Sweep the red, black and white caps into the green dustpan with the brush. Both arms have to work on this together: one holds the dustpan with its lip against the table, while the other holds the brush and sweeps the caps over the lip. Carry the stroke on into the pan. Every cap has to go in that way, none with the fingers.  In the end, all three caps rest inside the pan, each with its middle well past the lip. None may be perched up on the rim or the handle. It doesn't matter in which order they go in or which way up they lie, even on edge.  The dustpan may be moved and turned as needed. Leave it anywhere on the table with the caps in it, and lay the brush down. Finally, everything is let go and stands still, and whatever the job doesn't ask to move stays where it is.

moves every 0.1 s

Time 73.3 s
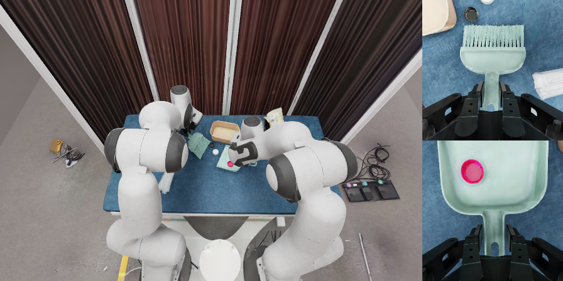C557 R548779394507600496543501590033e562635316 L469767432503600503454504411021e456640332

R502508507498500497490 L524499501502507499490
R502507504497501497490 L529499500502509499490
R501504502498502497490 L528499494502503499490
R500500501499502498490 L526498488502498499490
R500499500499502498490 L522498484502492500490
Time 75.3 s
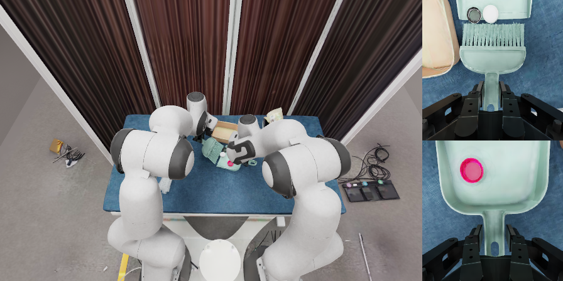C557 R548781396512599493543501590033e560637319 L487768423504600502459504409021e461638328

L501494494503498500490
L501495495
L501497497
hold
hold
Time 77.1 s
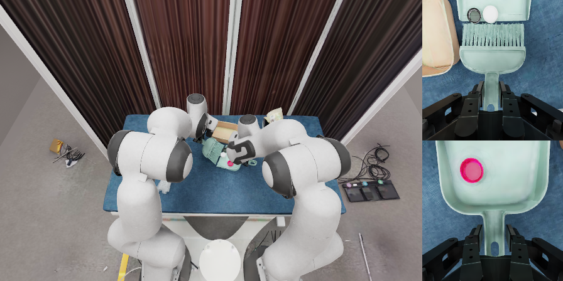C557 R548781396512599493543501590033e560637319 L488766421504600505461506408021e460636326

hold
hold
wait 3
R500500499499499499490 L503499498
L506499497500502500490
R499501500 L514498494
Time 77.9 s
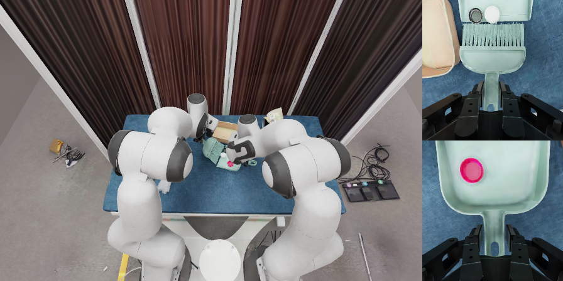C557 R548781396512599492543502590033e560637319 L488767422504600505460506408021e460637326

L519497491
L517497492
L517497491
L515496491
L513496491499499501490
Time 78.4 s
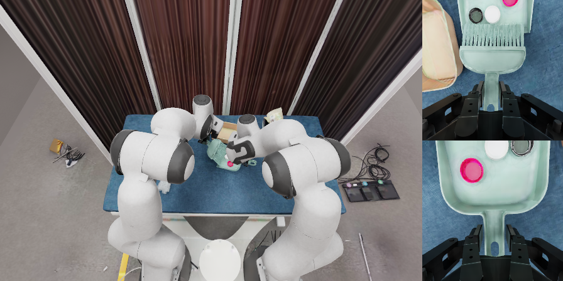C557 R548781396513599492542502591033e560637319 L495767419504600505459506409021e462637325

L512496492
L510495492
L510495492
L511495492
L512494491
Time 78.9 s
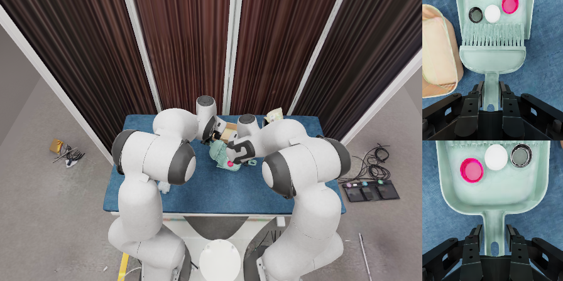C557 R548781396513599492543502590033e560637319 L497767418504600505458506409021e462637325

L509494492
L507494493
L504494494
L503494495
L502494495
L502494495
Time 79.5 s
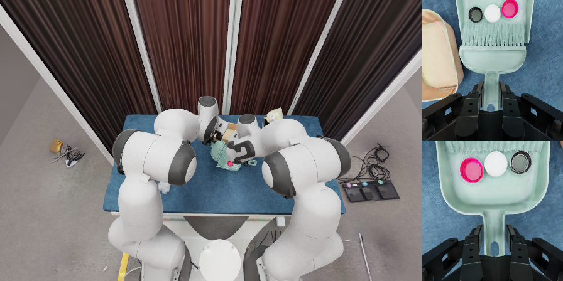C557 R548781396513599492543502590033e560637319 L499767418503600505459506409021e463637325

L502494495
L501495496
L499496497
L497497498
L496500498
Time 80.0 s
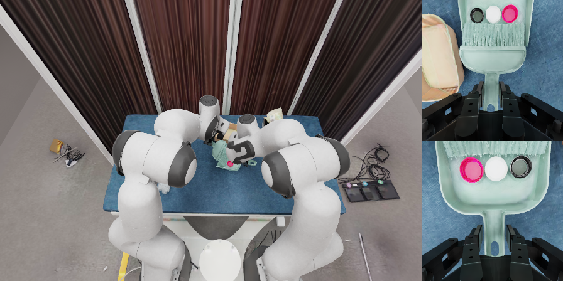C557 R548781396513599492543502590033e560638319 L500765417503600505460506409021e463636324

L497501498
L498502498
L499502498
L500502498
L500502498
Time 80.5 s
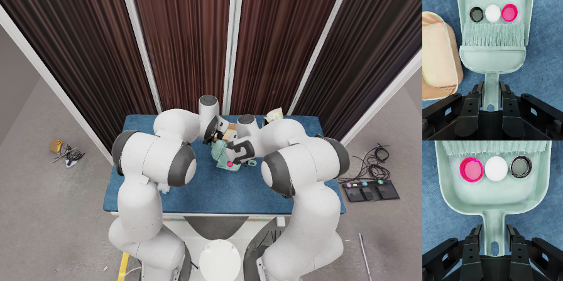C557 R548782396513599492542502591033e560638319 L500765417503600504460505409021e463636324

L500502498
hold
hold
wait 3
L498496502
L497492502
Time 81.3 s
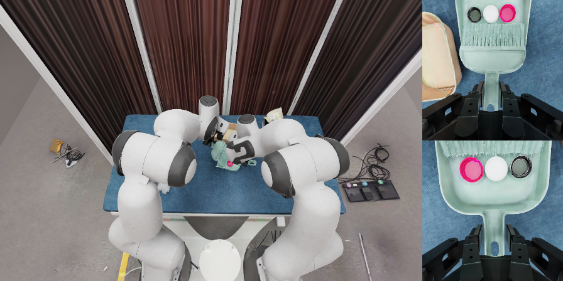C557 R548781396513599492542502591033e560638319 L500765416503600504460505409021e463636323

L490479502
L484466502500500499490
L481463501
L479468487497500493490
L478477474494501487490
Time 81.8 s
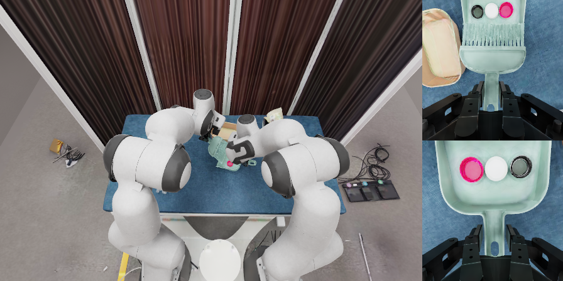C557 R548781396513599492542502591033e560638319 L495756417506600504460506409021e459633318

L482495460492501483490
L485509453491502481490
L491515454492502482490
L495518453492502482490
L498518454493502482490
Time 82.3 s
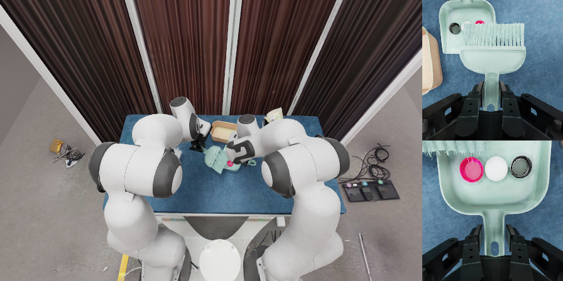C557 R548781396513599492543502590033e560638319 L489760401528596493460505409021e455630313

L499516457493502483490
L499516458493502483490
R500501499501500501490 L499516458493502482490
L499515460493501482490
R500503498501500503490 L499519461494501482490
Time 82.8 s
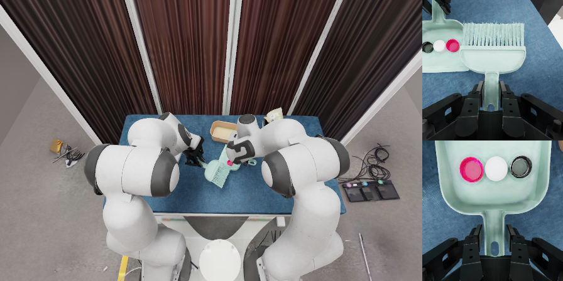C557 R548781397513599493543501590033e560638319 L488767386545588483458504409021e453629312

R500505497502500505490 L500522463494501483490
R500507496501500506490 L500523469494501485490
R499508495501500507490 L501532479495500488490
R499508495501499508490 L501541489496500491490
R498507496501498507490 L502540496497500494490
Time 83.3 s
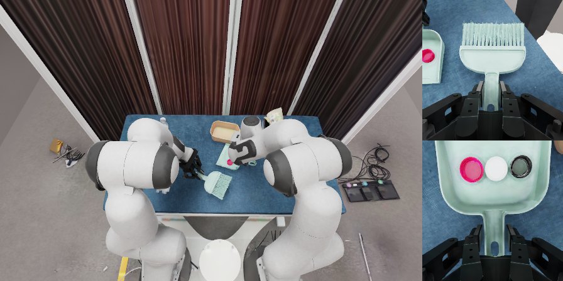C557 R548783397507600496544501590033e561638320 L488776373558578477457505410021e452632318

R498507496501498506490 L502539501498500496490
R498507496501498505490 L503536507499499497490
R498506496501498504490 L502528512
R498505495500498503490 L502522513
R498504496499498503490 L501516513
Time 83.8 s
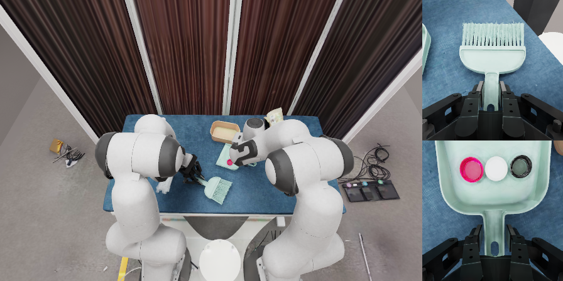C557 R548784397503600498544501590033e562638320 L488785371560576474457503410021e453636326

R498504496 L502511513
R498503497499498502520 L501509512502499500522
R499503497500499501520 L501508512502499500522
R499503498500499501520 L501508511502498500522
R499502498500500500513 L501508510502498500514
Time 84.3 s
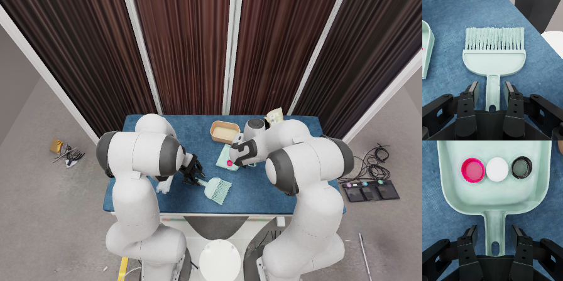C557 R548784396501600497543502590050e562638320 L488786372560576475457504410040e453637328

R500502499500500500505 L501507508501499500505
L501506505
L500504504
L500502502
hold
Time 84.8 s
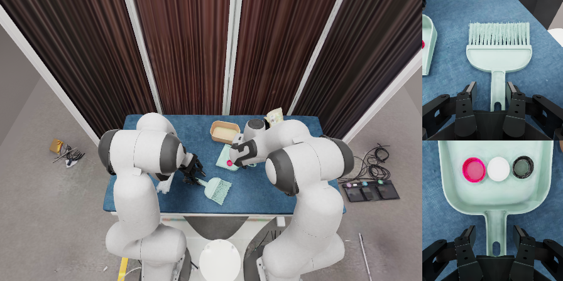C557 R548785396501600497543502590053e562638320 L488788374560576476458505410043e453638330

hold
L500498499
L500498499
R500493501 L500491499
R500486501 L500484499
R500469501 L500467499
R500452501 L500451498
R501439499 L500438495
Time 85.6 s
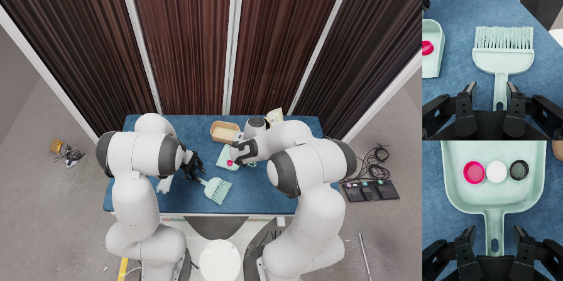C557 R548782396501600498543502590053e563637318 L489785376560576477458506410043e453637328

R501431498 L499430490
R502446496 L497445487
R502465495 L495463484
R503482494 L495481482496500500500
R503493493 L495491482495500500500
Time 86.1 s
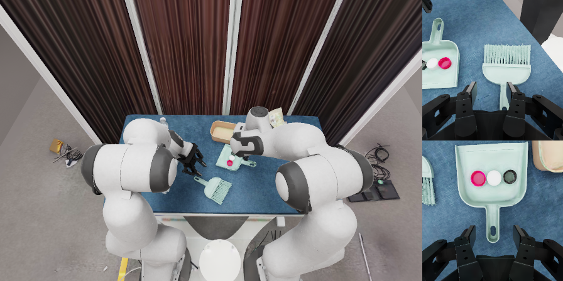C557 R547765398500600499543501590053e566631307 L489769378561576479458509410043e451630314

R504497493 L496495483495501500500
R503496494 L496494486496501500500
R503496495 L497494490497500500500
R502495497 L498494494
R502495499 L499495496
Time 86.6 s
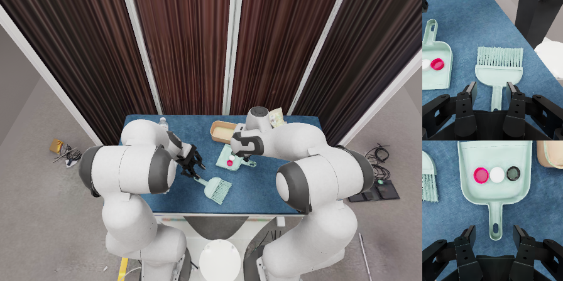C557 R548765396501600497543502590053e566631307 L488768374561575476458505409043e450629312

R501496499 L500497498
R501498499
R500499499
hold
L501502501
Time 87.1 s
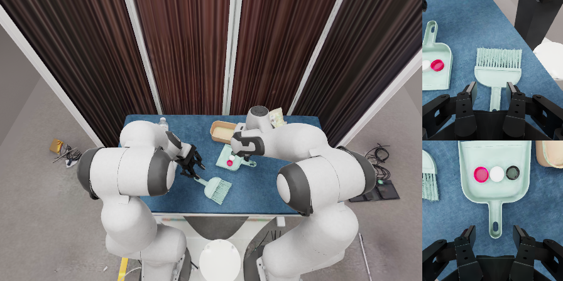C557 R548764396501600497543502590053e566630306 L488767373561575476458505409043e450629311

L501502501
L501502501
L501502501
L501502501
L501502501
L500502501
L500502502
L500502502
L500502502
L500502502
L500501502
L500501502
L500501502
L500500502
L500500502
L500500502
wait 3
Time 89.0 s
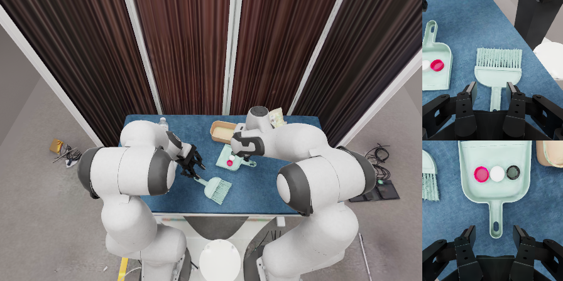C557 R548764396501600497543502590053e566630306 L488767374561575476458505409043e450629311

hold
hold
hold
hold
hold
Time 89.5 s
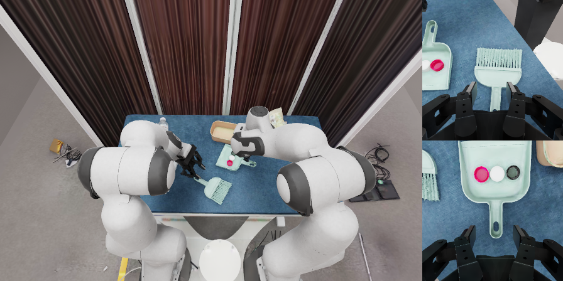C557 R548764396501600497543502590053e566630306 L488767374561575476458505409043e450629311

done
